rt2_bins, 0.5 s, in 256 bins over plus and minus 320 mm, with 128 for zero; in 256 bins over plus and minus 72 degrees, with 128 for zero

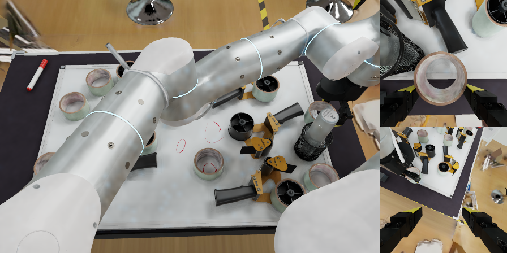R 886 -547 273, 0 34 -94, 91 39 14, 86. L 680 -459 83, -1 5 -100, 100 0 -1, 82. Camera 156 -15 894, 51 -1 -86, -2 -100 0

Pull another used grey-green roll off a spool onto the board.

0 128 128 128 128 128 128 1 128 128 119 128 128 128 104
